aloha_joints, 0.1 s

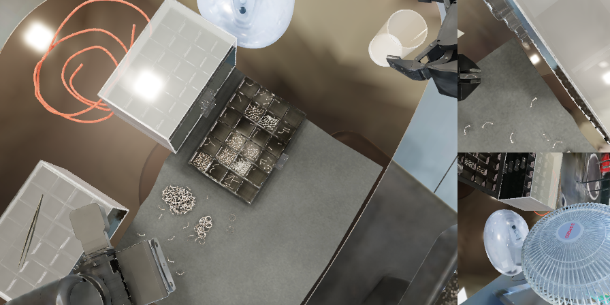R joints 81 -23 -23 -136 -26 4 5, 196 -349 234, 82 10 -56, 14 -99 4, 105. L joints -54 41 -97 -85 96 55 29, 331 211 41, 0 0 -100, -57 -82 0, 4. Camera 234 52 976, 9 -13 -99, -84 -55 0
[-0.934, 0.720, -1.689, -1.481, 1.683, 0.966, 0.498, 0.04, 1.412, -0.400, -0.397, -2.380, -0.462, 0.073, 0.079, 1.00]

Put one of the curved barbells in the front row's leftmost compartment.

[-0.944, 0.729, -1.682, -1.499, 1.694, 0.973, 0.506, 0.00, 1.412, -0.400, -0.397, -2.380, -0.462, 0.073, 0.079, 1.00]
